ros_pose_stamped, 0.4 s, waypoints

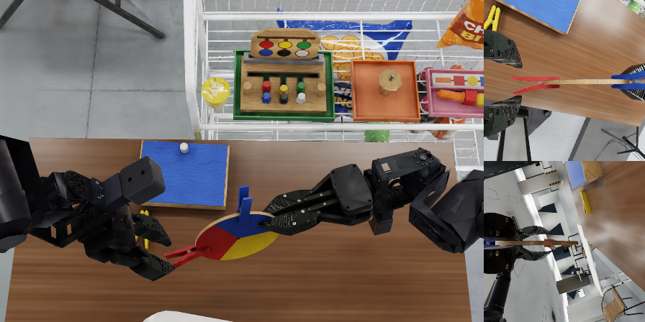R 329 -52 194, -26 96 -9, -92 -22 31, 6. L 282 104 163, -16 -50 -85, -93 -23 30, 43. Camera 148 -12 1070, 31 0 -95, -2 -100 0
right_pose: {position: {x: 0.3293, y: -0.0524, z: 0.1941}, orientation: {x: -0.510, y: 0.536, z: 0.593, w: 0.319}}
right_gripper: {position: 0.0061}
left_pose: {position: {x: 0.2822, y: 0.1037, z: 0.1629}, orientation: {x: 0.778, y: -0.567, z: 0.087, w: 0.256}}
left_gripper: {position: 0.0426}

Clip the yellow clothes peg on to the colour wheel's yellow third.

right_pose: {position: {x: 0.3293, y: -0.0525, z: 0.1941}, orientation: {x: -0.510, y: 0.535, z: 0.593, w: 0.320}}
right_gripper: {position: 0.0000}
left_pose: {position: {x: 0.2856, y: 0.1157, z: 0.1666}, orientation: {x: 0.785, y: -0.559, z: 0.088, w: 0.252}}
left_gripper: {position: 0.0461}
